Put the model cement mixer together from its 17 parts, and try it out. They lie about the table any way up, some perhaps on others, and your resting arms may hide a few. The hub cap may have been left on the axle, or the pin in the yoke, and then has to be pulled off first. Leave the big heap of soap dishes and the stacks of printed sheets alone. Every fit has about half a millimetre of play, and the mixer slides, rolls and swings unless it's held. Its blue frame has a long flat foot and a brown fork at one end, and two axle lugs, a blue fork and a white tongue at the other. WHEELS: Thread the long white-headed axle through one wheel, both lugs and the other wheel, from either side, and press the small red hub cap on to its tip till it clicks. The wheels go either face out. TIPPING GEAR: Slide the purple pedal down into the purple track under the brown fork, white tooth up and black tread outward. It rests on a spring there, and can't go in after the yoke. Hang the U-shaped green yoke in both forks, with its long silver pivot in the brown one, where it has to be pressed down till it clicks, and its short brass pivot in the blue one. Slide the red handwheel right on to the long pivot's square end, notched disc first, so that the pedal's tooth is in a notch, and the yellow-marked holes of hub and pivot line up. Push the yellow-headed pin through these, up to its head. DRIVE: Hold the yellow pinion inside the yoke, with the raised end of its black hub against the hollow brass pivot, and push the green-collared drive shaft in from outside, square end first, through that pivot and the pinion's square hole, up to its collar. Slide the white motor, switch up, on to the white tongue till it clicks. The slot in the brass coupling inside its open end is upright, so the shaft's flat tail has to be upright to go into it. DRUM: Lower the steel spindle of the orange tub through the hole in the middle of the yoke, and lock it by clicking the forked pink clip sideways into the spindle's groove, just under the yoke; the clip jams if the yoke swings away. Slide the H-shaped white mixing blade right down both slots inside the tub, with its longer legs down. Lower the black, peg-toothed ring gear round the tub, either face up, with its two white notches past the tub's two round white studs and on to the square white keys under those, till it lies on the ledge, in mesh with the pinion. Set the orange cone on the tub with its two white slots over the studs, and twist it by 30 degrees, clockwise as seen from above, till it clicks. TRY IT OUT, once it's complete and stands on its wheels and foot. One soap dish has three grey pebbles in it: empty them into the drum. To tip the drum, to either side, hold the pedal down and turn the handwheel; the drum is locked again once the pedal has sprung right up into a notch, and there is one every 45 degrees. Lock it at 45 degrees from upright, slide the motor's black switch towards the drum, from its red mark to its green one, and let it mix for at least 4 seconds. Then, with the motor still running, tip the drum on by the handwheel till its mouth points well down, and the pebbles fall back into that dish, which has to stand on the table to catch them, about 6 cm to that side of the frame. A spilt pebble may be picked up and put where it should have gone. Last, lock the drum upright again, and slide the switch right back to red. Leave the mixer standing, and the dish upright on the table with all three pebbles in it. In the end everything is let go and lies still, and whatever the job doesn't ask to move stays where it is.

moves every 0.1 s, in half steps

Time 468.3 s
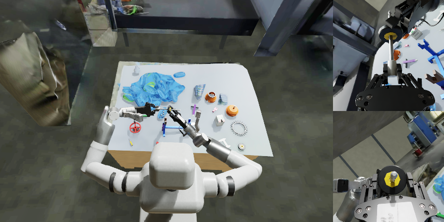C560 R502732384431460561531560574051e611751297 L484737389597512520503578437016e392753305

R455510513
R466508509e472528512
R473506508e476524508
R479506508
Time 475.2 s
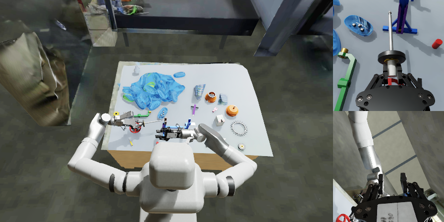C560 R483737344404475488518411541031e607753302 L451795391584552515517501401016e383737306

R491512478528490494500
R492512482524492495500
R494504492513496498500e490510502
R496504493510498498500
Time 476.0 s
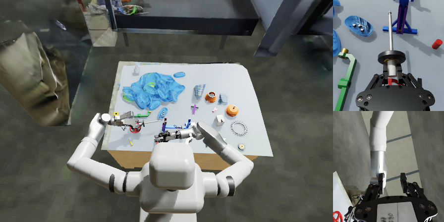C560 R482741339404485476510403522031e604755304 L451795391584551515517502401016e383736307

R497508492511496497500
R497504494507498498500
hold
hold
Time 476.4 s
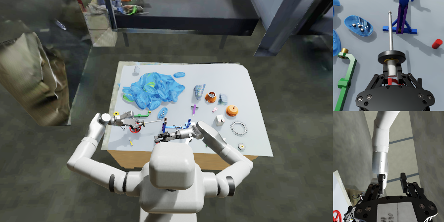C560 R481742339404487475509402518031e603755304 L451795391584551515517502401016e383736307

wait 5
R498516490514492497500
R497532480528486491500
R497538483532486489500
R498538484532486489500
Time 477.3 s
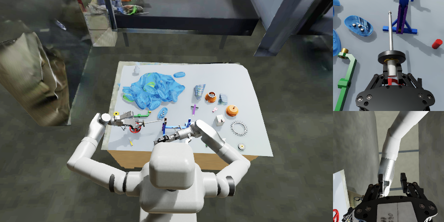C560 R481749334407499464502400500031e601756307 L451795391584551515517502401016e383736307

R501540487532484489500
R502542489532484489500e494480533
R504544496531484488500e511450546
R510552495532482484500
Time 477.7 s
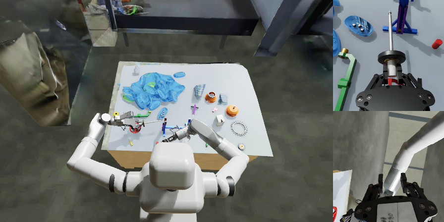C560 R481758331412515455495403476031e599753312 L451795391584551515517502401016e383735307

R514554502532482484500
R516554504531482485500 Le497490506
R519556509531482482500 Le497488506
R517554511529480484500e494454538
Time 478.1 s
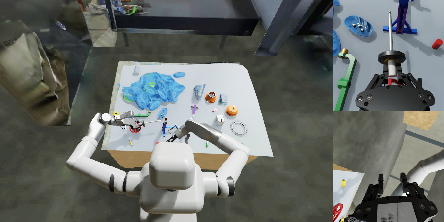C560 R485770332422536449490412454031e599744320 L451795391584551515517502401016e383734307

R522552518531480482500
R525552523529482481500
R526550528528482482500
R529550530528482479500e487430540
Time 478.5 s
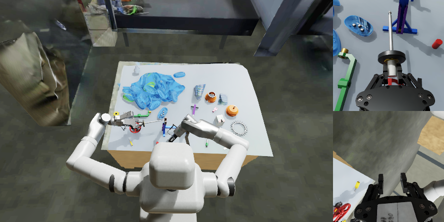C560 R490781336435555448487424436031e596736326 L451795391584551515517502401016e383734307

R532548536528482479500e484418543
R538548544529482478500
R540546548528482477500
R537542548528482477500
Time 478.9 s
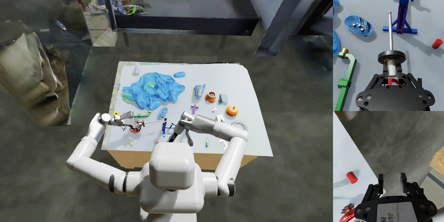C560 R497790344451574453486441421031e593724333 L451795391584551515517502401016e383734307

R540536554528482477500e468434528
R540532557528484477500e467430526
R530518542518490484500
R528514540515490484500 Le500490506
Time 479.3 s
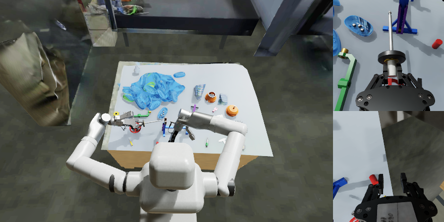C560 R504796353467586461488455411031e587714338 L451795391585551515517502401016e383734307

R535520553519488480500 Le499488507
R525514543517492485500
R527510544517492485500e473460511
R537512557521488478500e464452512
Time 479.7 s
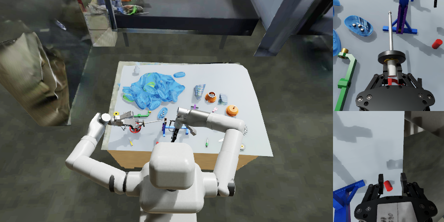C560 R509799362480593470490468406031e582708340 L451795391584551515517502401016e382732308

R533506550518490481500
R528500549516492483500
R536502558519490480500
R527498550517492485500
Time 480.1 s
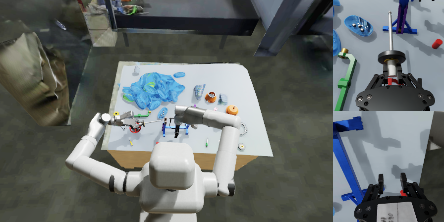C560 R516800372494598481493481402031e576702341 L451795391584551515517502401016e382732308

R527496547515492484500
R531494551516492483500e463462504
R527492550516494483500e461462504
R521492536511496488500
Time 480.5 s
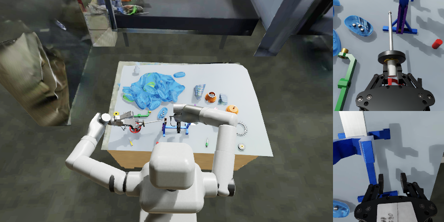C560 R521799380505599491497491400031e570697342 L451795391584551515517502401016e382732308

R515494528508496491500
R515494528508498491500
R514492526508498491500
R512492522507498493500
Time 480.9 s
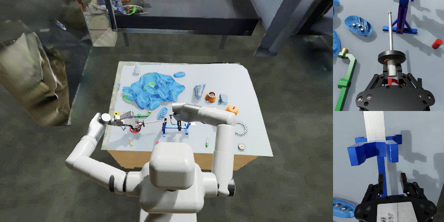C560 R523798385511599496499496400031e568696342 L451795391584551515517502401016e382732308

R510494518505498494500
R508494515504498496500 Le500490506
R509494514504498496500 Le500490506
R508494515504498496500
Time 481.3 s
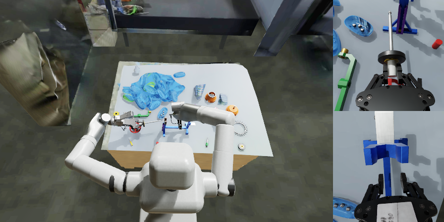C560 R524798387515599499500499400031e566695342 L451795391584551515517502401016e382731308

R508496515504500496500
R506496511
R504498507
R503498506
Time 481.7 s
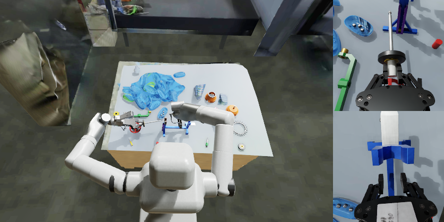C560 R525797389516599500500500400031e565695342 L451795391584551515517502401016e382731308

R503498503
hold
hold
R503498503
R503498503
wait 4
R504522501
R506538503
R506540497
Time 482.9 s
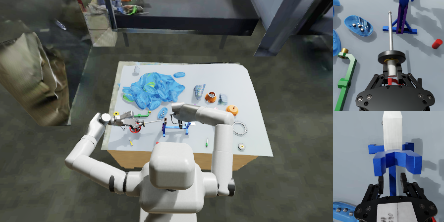C560 R526801389516599501500501400031e565697343 L451795391584551515517502401016e382731308

R503532497
R503528500
R503526500
R501522499
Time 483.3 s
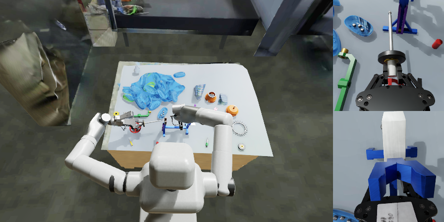C560 R527806389516599500500500400031e565700343 L451795391584551515517502401016e382731308

R500518497
R501516499
R500516500
R500516500
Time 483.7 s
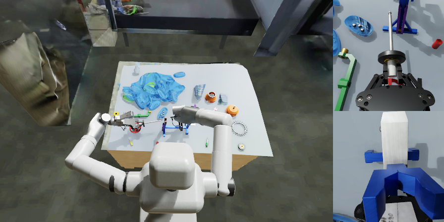C560 R528809389516599500500500400031e565702344 L451795391584551515517502401016e382731308

R499512499500498500492
R499508499500498500492
R499504499500498500487
R499504499500498500491
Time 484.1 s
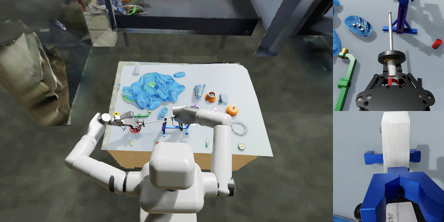C560 R528810389516599501500501400020e565703344 L451795391584551515517502401016e382731308

R499504499500500500486
R499504499500500500490
R499502499500500500494
R499502499500500500494
R499502499500500500494
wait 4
R499484499
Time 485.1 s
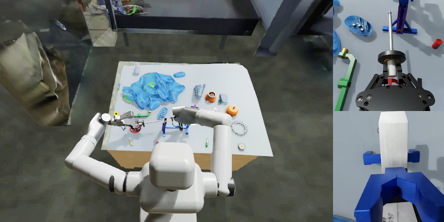C560 R528810389517599501500501400014e565702344 L451795391584551515517502401016e382731308

R499468499
R499452501
R499446507
R497464509
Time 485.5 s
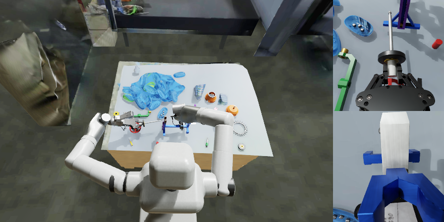C560 R528803388517599500500500400014e566698343 L451795391584551515517502401016e382731308

R497484506
R499494504
R497494503
R497494503
R499494504
R499494504
R499494504
R497494503
R497494503
R499494504
R499494504
R497494503
R498492493499516501490
R497490483499532501490
